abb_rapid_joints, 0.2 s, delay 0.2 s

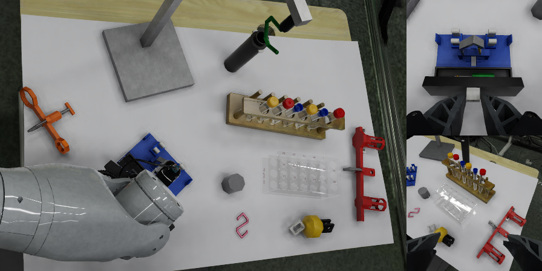R joints -156 -53 154 -96 26 6 69, 169 -523 242, 59 33 -74, 49 -87 0, 79. L joints 33 -61 23 -107 -93 27 48, 263 -29 54, 25 -27 -93, -76 -65 -1, 16. Camera 149 203 924, 22 -38 -90, -10 -93 37
T_ROB_R: MoveAbsJ [-155.7,-53.2,153.7,-96.3,26.0,6.3,69.3], vmax, fine, tool0;
T_ROB_R: g_MoveTo 78.8;
T_ROB_L: MoveAbsJ [33.2,-61.5,23.4,-106.9,-92.9,26.8,48.1], vmax, fine, tool0;
T_ROB_L: g_MoveTo 16.0;

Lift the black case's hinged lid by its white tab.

T_ROB_L: MoveAbsJ [37.9,-53.1,31.0,-109.3,-70.1,7.7,41.8], vmax, fine, tool0;
T_ROB_L: g_MoveTo 1.6;
